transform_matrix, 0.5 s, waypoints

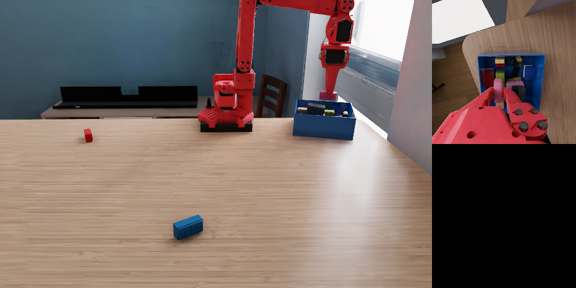R 1 197 73, 0 0 -100, 96 -28 0, 10. Camera 653 -26 238, -92 1 -38, 1 100 0
matrix: 0.279 0.960 0.000 0.001 0.960 -0.279 0.003 0.197 0.003 -0.001 -1.000 0.073; gripper: 0.010

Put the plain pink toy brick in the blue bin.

matrix: 0.279 0.960 0.000 -0.002 0.960 -0.279 0.004 0.198 0.004 -0.001 -1.000 0.054; gripper: 0.000
